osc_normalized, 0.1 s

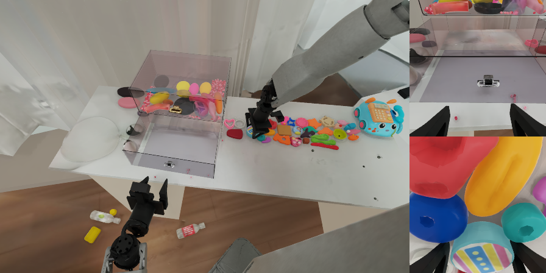R 411 -497 14, 9 15 -99, -84 54 1, 61. L 473 -58 104, 56 -79 -25, -81 -58 1, 61. Base. Head -45 55. Camera 186 4 718, 41 -39 -82, -70 -71 0

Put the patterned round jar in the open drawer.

[0.000, 0.000, 0.000, 0.002, -0.005, -0.003, -0.09, 0.000, 0.000, 0.000, 0.000, 0.000, 0.000, -0.39, 0.000, 0.000, 0.000, 0.000, 0.000]
